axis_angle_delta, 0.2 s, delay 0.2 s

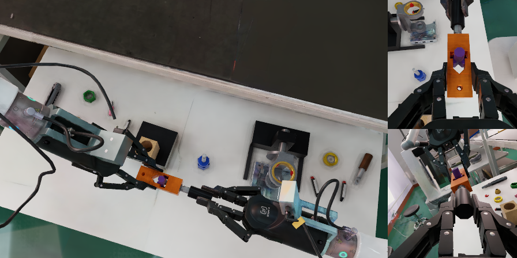R 327 2 298, 14 99 -4, 91 -15 -40, 22. L 341 112 302, -9 -71 -70, -99 13 -1, 32. Camera 232 5 931, 34 7 -94, 20 -98 0

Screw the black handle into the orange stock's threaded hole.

right position: 0.0 0.1 0.2; gripper: 3.5
left position: 0.0 -0.2 0.2; rotation: -0.87 -0.38 -0.30 0.2; gripper: 0.0
